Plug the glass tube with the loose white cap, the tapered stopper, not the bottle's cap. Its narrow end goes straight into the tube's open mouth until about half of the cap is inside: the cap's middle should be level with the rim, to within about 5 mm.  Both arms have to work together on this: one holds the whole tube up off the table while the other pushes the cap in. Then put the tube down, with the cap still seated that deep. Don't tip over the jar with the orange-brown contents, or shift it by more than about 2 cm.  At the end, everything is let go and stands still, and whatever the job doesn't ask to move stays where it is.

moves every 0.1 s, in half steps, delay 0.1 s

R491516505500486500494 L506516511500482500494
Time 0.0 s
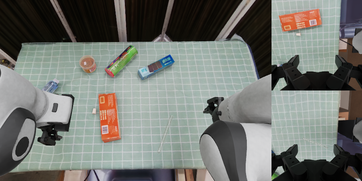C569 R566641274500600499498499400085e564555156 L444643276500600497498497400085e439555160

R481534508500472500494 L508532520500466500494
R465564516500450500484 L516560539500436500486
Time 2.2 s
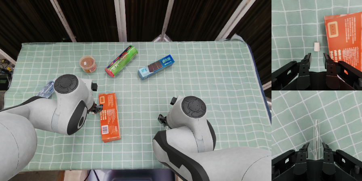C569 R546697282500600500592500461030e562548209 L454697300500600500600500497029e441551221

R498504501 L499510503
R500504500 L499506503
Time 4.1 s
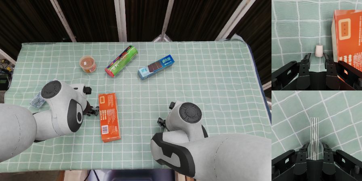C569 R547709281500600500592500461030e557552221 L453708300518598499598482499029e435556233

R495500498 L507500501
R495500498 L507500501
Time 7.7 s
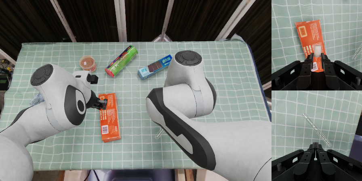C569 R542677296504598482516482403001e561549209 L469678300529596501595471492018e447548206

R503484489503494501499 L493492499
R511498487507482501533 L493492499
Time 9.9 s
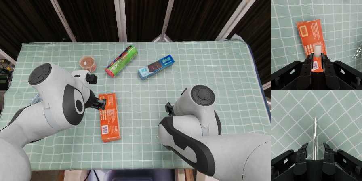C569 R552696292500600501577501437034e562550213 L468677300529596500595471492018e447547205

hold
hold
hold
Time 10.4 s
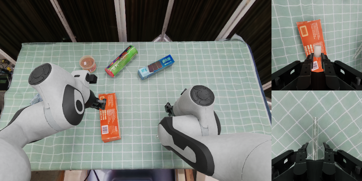C569 R552696292500600501577501437034e562550214 L468677300529596500595471492018e447547205

hold
R500522504498502501500
R499544507496504502500
R499560507
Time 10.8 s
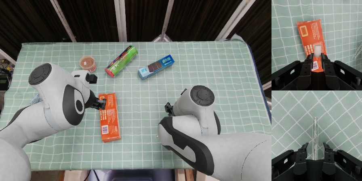C569 R552697292499600501577501436034e562550215 L468677300529596500595471492018e447547205

R499568507
R497560508
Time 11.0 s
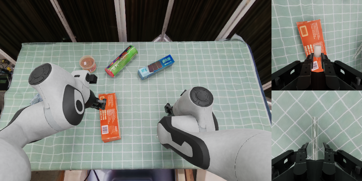C569 R552701292499600501576501435034e561551218 L468677300529596500595471492018e447547205

R496548509
R493532508
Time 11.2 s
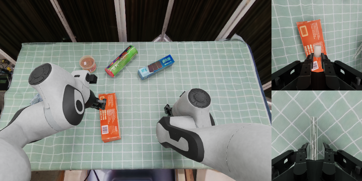C569 R553705292499600500576501435034e560553223 L468677300529596500595471492018e447547205

R493520508
R492512506
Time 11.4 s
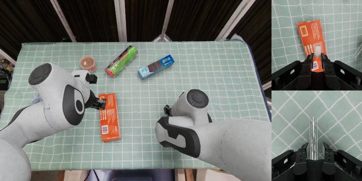C569 R553708292499600500576500435034e559554226 L468677300529596500595471492018e447547205

R492506506
R494504505
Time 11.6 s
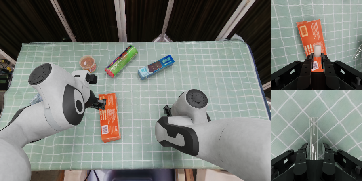C569 R553709293499600500576500435034e559555227 L468677300529596500595471492018e447547205

R493502504
R493500504
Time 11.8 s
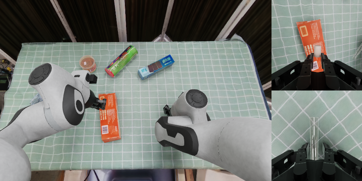C569 R553709293499600500576500435034e559555227 L468677300529596500595471492018e447547205

R495500503
R495502503500500500466
R495504503500500500466
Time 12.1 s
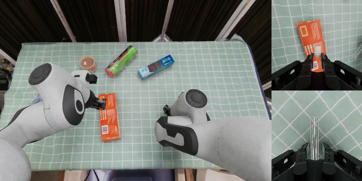C569 R552709293499600500576500435032e559555227 L468677300529596500595471492018e447547205

R498504501500502500469
R500504500500502500478
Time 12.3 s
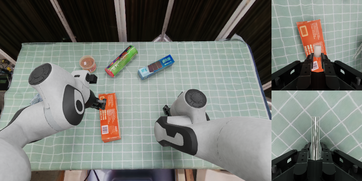C569 R552709293499600500576501435021e559555227 L468677300529596500595471492018e447547205

R500504500500502500481
R500504500500502500481
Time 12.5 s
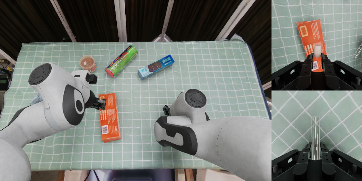C569 R552709293499600500576501435019e559555228 L468677300529596500595471492018e447547205

R500504500500502500481
hold
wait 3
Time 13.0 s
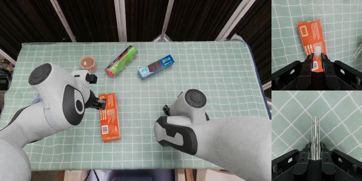C569 R552709293499600500576501435019e559555228 L468677300529596500595472492018e447547205

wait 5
R502476499 L510500502499502498490
R502448499 L520498503500502496490
R502400499497502499490 L538496507501504493490
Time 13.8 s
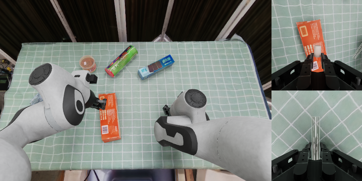C569 R552709293499600500576501435019e559555227 L469677300529596500595472491018e447547205

R501354497497504499490 L551494511499504489490
R497328508495522496490 L563490517500504487490
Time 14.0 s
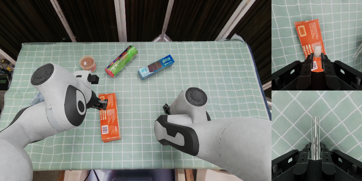C569 R551705294499600500575501434019e560554224 L470677299529596500595471490018e447547204

R497322515493542490490 L569490520501504484490
R493350526487566489490 L570490522500506482490
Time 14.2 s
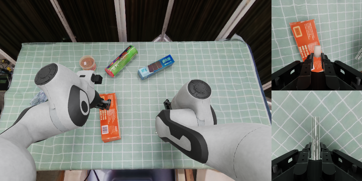C569 R550695296499600499571500429019e561551216 L474676300530595500595470489018e447547204

R489382535484582486490 L570492522497506481490
R485420544477594487490 L571494524497508481490
